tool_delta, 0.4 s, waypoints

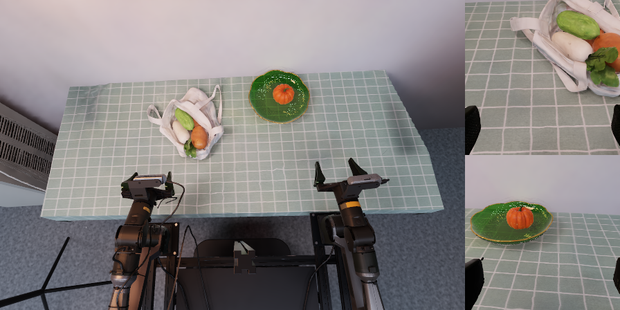R 311 762 212, -10 24 96, 99 -3 11, 98. L -261 777 178, -2 57 82, 100 1 2, 98. Camera 941, -1 95 30, 100 1 0

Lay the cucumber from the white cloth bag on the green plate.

L573535559518467470500
